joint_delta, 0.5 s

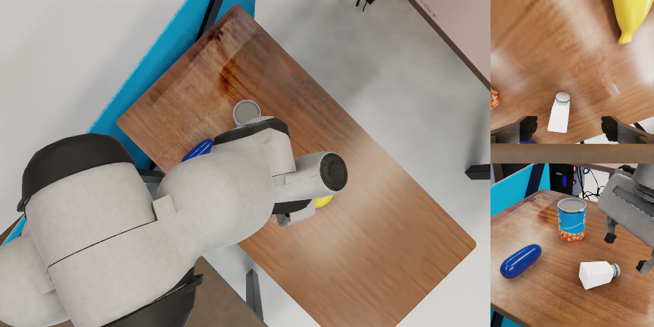R joints -3 15 -16 -149 13 140 43, 332 -117 74, -33 19 -93, -48 -88 0, 78. Camera 295 -78 1015, 3 4 -100, 74 -68 0

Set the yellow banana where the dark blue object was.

R465502479508435626336500
